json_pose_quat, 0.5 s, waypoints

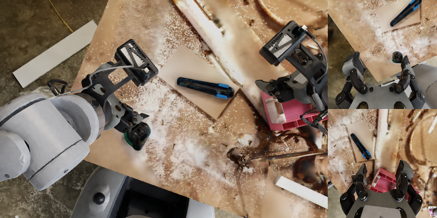R 470 -93 133, 26 45 -85, 89 -46 2, 84. L 323 173 136, 41 -21 -89, -51 -86 -4, 105. Camera 288 98 713, 5 -1 -100, 32 -95 3
{"right": {"position": [0.470, -0.093, 0.133], "rotation": [0.132, -0.822, -0.501, -0.238], "gripper": 0.084}, "left": {"position": [0.323, 0.173, 0.136], "rotation": [0.044, 0.935, -0.264, 0.233], "gripper": 0.105}}

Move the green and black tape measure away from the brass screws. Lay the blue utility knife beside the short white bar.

{"right": {"position": [0.421, -0.002, 0.083], "rotation": [0.189, -0.664, -0.700, -0.181], "gripper": 0.063}, "left": {"position": [0.251, 0.136, 0.084], "rotation": [0.037, 0.921, -0.373, 0.103], "gripper": 0.096}}
